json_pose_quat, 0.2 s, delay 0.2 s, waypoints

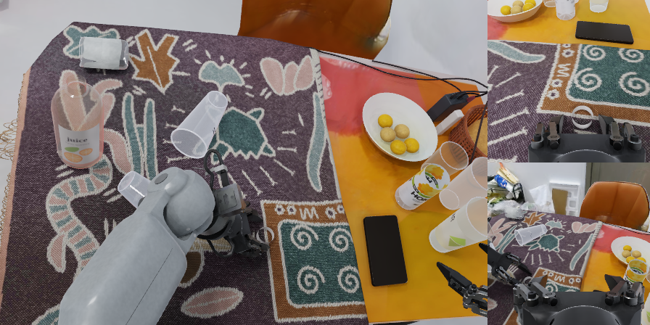R 291 -330 275, 78 22 -59, 27 -96 1, 89. L 424 -117 16, 7 -70 -71, -99 -10 0, 57. Camera 146 192 865, 43 -29 -85, -13 -96 26
{"right": {"position": [0.291, -0.330, 0.275], "rotation": [0.060, -0.882, -0.124, -0.450], "gripper": 0.089}, "left": {"position": [0.424, -0.117, 0.016], "rotation": [0.257, 0.686, -0.618, 0.285], "gripper": 0.057}}

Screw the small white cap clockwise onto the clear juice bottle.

{"left": {"position": [0.423, -0.122, 0.006], "rotation": [0.261, 0.686, -0.618, 0.282], "gripper": 0.014}}
